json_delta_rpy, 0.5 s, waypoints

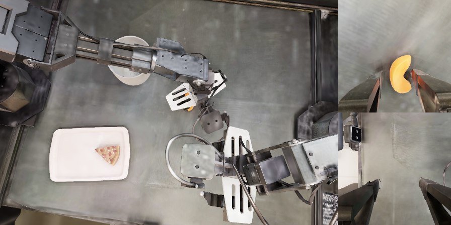R -161 -103 201, -17 36 -92, 99 4 -16, 52. L 49 -59 22, 0 -1 -100, -55 84 -1, 38. Camera -162 -25 698, 24 4 -97, 15 -99 0

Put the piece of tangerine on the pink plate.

{"right": {"position": {"x": 0.1, "y": 0.1, "z": 0.1}, "rotation": {"roll": 0.1, "pitch": 0.0, "yaw": 0.1}, "grip": 0.82}, "left": {"position": {"x": 0.0, "y": 0.6, "z": -1.7}, "rotation": {"roll": 0.2, "pitch": 0.0, "yaw": 0.0}, "grip": 0.18}}
